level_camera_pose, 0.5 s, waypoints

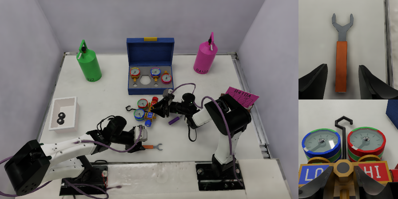R 28 867 478, -96 13 24, 25 7 96, 22. L -24 874 289, 86 51 1, 3 -2 -100, 35. Camera 939, 0 85 52, 100 0 0
R507717369404513524525507596022 L494719322586551501503498400035

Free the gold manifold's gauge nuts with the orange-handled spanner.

R506708371403506524524500597000 L494718322586551502503499400034
